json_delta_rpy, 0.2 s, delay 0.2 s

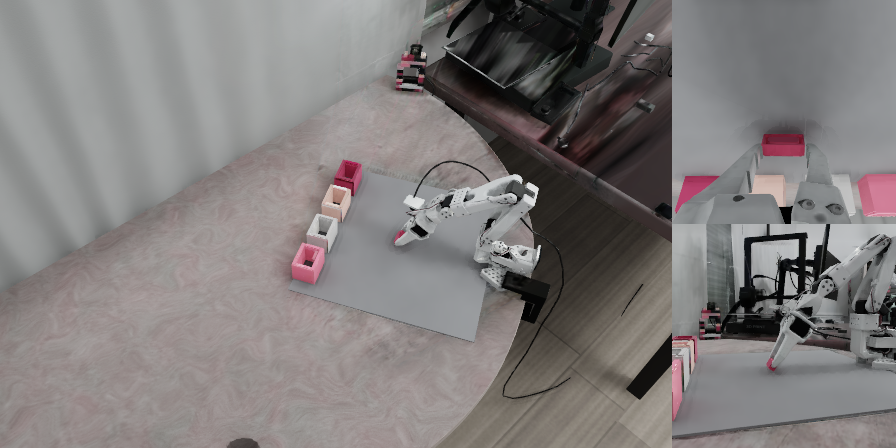R 207 -1 26, 56 -4 -83, 6 100 -1, 30. Camera 63 832 1040, 22 -61 -76, -94 -33 0

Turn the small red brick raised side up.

{"arm": {"position": {"x": -0.4, "y": -0.3, "z": -1.6}, "rotation": {"roll": -0.4, "pitch": -9.1, "yaw": 0.2}, "grip": 0.18}}
